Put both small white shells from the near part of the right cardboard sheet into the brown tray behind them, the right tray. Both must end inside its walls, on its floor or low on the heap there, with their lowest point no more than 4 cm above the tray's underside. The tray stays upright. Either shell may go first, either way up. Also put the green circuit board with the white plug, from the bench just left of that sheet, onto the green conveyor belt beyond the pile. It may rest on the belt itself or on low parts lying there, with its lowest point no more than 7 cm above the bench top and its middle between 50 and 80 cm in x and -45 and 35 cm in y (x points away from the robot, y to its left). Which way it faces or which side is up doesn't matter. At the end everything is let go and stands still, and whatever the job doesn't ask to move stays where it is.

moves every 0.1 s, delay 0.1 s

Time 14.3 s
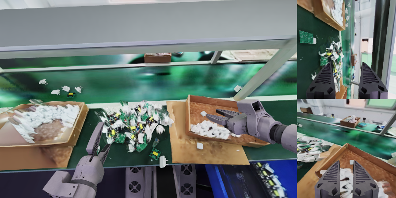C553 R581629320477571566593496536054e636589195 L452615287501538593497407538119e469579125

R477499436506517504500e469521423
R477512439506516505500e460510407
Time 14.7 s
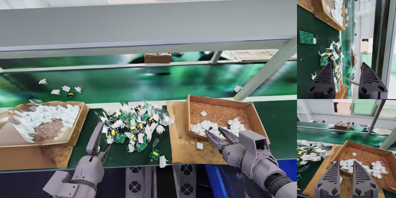C553 R575629300491564576599495516054e624597168 L452615287501538593497407538119e469579125

R486536463503511504500e477472439
R491536475501507503500
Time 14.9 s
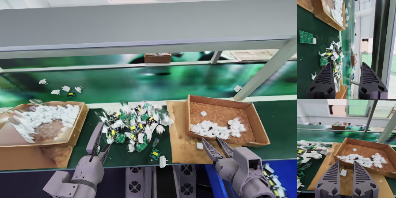C553 R571636289498560580600497505054e615592149 L452615287501538593497407538119e469579125

R495534484500505502500
R498524492
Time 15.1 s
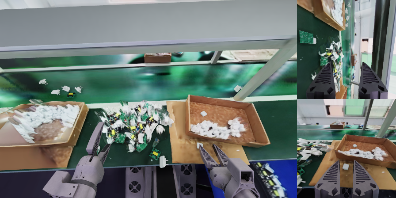C553 R570644285501560580600499500054e612588142 L452615287501538593497407538119e469579125

R499518495
R499509498e494499494
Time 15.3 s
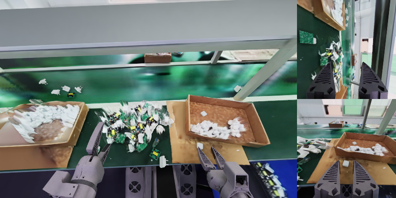C553 R570648283502560580600499498054e611588141 L452615287501538593497407538119e469579125

R499503499e494500495
hold
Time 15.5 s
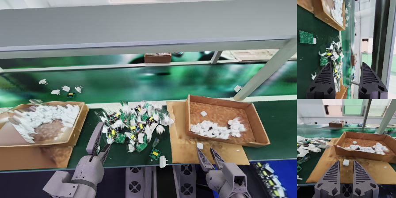C553 R569650283502559580600499498054e611588140 L452615287501538593497407538119e469579125

hold
hold
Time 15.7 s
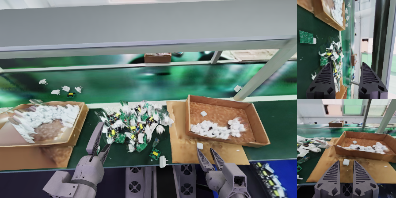C553 R569650283502560580600499498054e610588140 L452615287501538593497407538119e469579125

hold
R499503506
R499507512
R498514516
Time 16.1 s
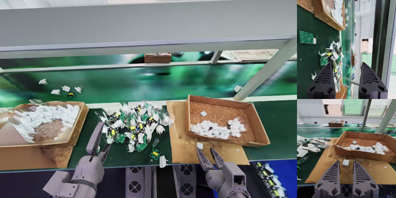C553 R570650284502560580600499498054e609589141 L452615287501538593497407538119e469579125

R498520517
R499516513
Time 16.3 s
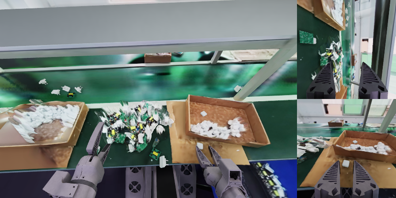C553 R569654287502560580600499498054e609592143 L452615287501538593497407538119e469579125

R499509508
R498504504
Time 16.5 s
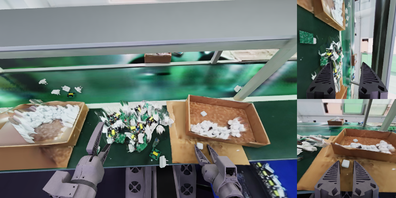C553 R569657289502560580600499498054e608594145 L452615287501538593497407538119e469579125

R499500502
R499499501
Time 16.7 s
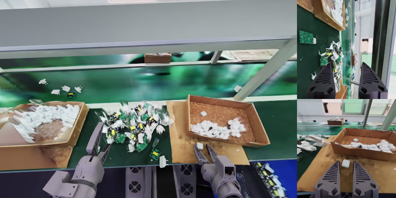C553 R569658290502560580600499498054e608595145 L452615287501538593497407538119e469579125

R499499501
R499499501
hold
R499499501500500501460
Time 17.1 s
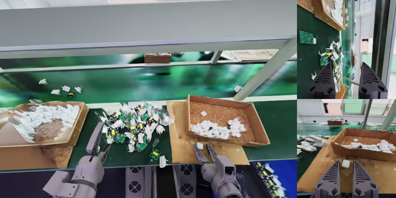C553 R569658290502560580600499498054e608595145 L452615287501538593497407538119e469579125

R499500500500500500460
R499500500500500500464
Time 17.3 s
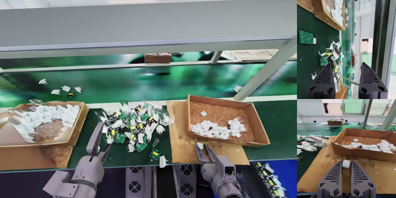C553 R569658290502560580600499498032e608595145 L452615287501538593497407538119e469579125

R500500501500500500471
R501500501500500500471
